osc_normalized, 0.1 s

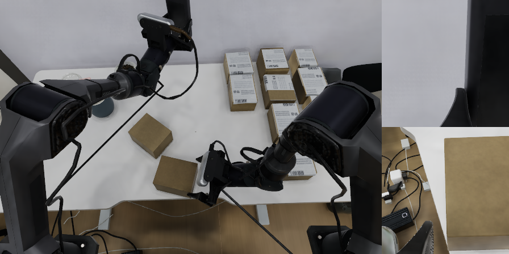R 196 1 109, 19 74 -65, 96 -27 -2, 99. L 567 33 343, 90 -43 7, -43 -90 0, 62. Camera -1 3 770, 48 1 -88, -3 -100 -3

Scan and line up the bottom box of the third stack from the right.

[0.014, 0.045, -0.070, 0.002, -0.002, 0.004, -1.00, 0.000, 0.000, 0.000, 0.000, 0.000, 0.000, 0.10]
